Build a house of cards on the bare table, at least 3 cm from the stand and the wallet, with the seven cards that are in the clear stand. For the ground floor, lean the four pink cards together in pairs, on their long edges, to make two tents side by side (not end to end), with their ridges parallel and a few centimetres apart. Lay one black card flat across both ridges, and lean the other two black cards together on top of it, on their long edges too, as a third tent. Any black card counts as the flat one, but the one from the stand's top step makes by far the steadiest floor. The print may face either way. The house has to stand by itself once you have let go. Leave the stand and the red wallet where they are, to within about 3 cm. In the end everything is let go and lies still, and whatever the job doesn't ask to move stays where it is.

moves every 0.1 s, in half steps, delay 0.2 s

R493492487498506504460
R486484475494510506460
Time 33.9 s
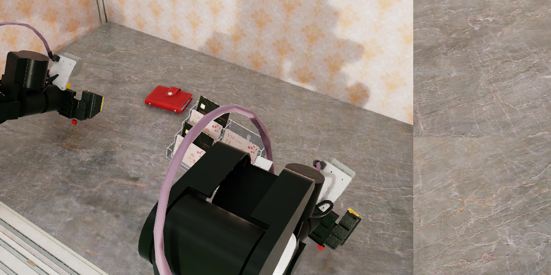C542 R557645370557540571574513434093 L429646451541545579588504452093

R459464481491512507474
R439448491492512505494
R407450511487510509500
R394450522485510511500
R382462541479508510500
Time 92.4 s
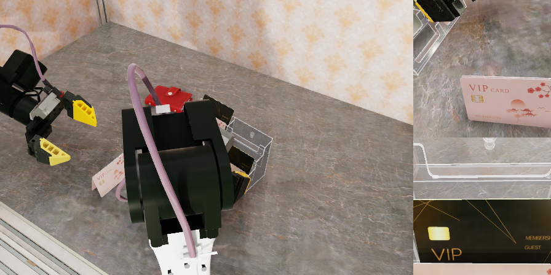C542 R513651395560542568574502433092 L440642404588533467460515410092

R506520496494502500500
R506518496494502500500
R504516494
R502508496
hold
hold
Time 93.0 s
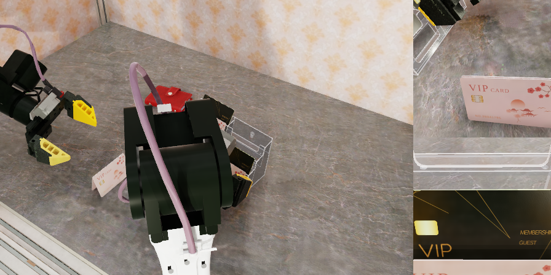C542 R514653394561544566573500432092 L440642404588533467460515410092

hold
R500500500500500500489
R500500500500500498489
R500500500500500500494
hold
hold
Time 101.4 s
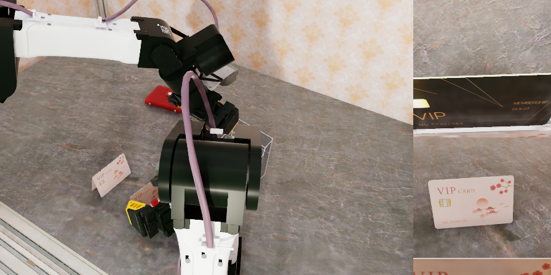C542 R476649377428521566568501574085 L505640420534587536573499432092

L494516498
L494514498
hold
L504486498
L504486498
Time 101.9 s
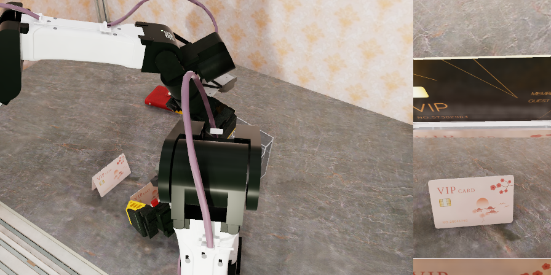C542 R476649377428521566568501574085 L503644420530589535574501433092

L500476496500504494500
L498466494501504492500
L496468494501504492500
L496470494502504494500
L496476494500504494500
L496482494500504496500
L496486496
L498488498
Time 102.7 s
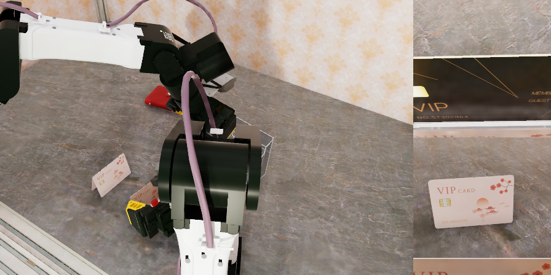C542 R476649377428521566568501574085 L503644420531588535574500433092

L500490498
L500490498
L500492500
L500492500
L500490498
L500490500
L500492500
L500490498
L500490498
L500490500
L500490500
L498486504
L495480510
L495480510
L497480508
L497484508
L497486510
L499488510
L499490510
L499490510
L499488510
L499490510
L499490510
L499488510
L499488510
L499490510
L499490510
L497484514
L497478516
L497478516
L497478514
L499482510
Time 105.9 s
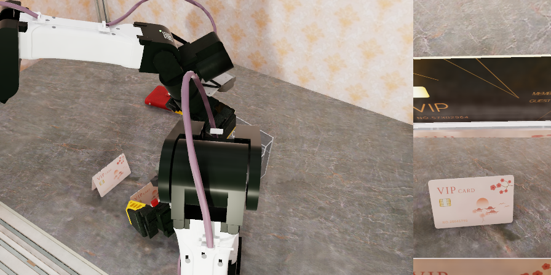C542 R475649377428521566568501574085 L503644421531588535574500433092

L506486504
L510486499502504496500
L510486497504504496500
L510486497504504496500
L510486499504504496500
L510486499504504496500
L510486499504504496500
L510486499502504496500
L510486499502504496500
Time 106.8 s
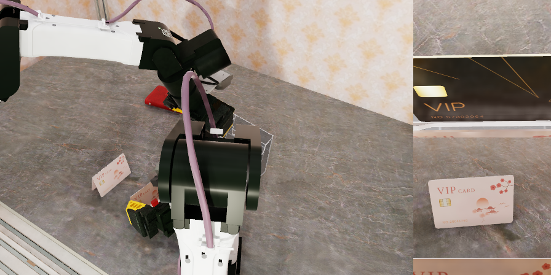C542 R475649377428521566568501574085 L502644423530589534575500434092

L510486499
L510486499
L510488499
L506492498
L504494500
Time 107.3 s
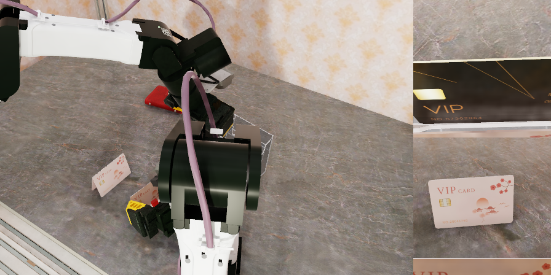C542 R476649377428521566568501574085 L502644423531589534574501433092

L502496500
L502496500
L504496500
L502496500
L502496500
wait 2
L502498500500500498489
L502498500500500498489
L502498500500500498494
hold
